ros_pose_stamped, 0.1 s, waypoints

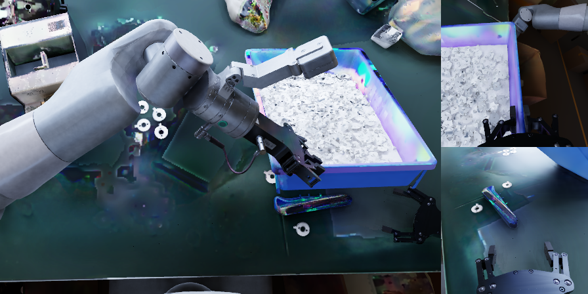R 207 -395 41, 36 86 -37, 92 -40 -3, 71. L 263 -179 260, -37 -78 -50, -79 -1 62, 10. Camera 152 2 899, 21 -7 -97, -3 -100 6
right_pose: {position: {x: 0.2072, y: -0.3955, z: 0.0411}, orientation: {x: -0.696, y: -0.448, z: -0.463, w: 0.318}}
right_gripper: {position: 0.0706}
left_pose: {position: {x: 0.2626, y: -0.1795, z: 0.2597}, orientation: {x: 0.707, y: -0.497, z: 0.084, w: 0.495}}
left_gripper: {position: 0.0104}

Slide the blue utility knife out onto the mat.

right_pose: {position: {x: 0.2268, y: -0.3447, z: 0.0229}, orientation: {x: -0.631, y: -0.518, z: -0.444, w: 0.370}}
left_pose: {position: {x: 0.2627, y: -0.1790, z: 0.2595}, orientation: {x: 0.706, y: -0.498, z: 0.085, w: 0.496}}
left_gripper: {position: 0.0000}
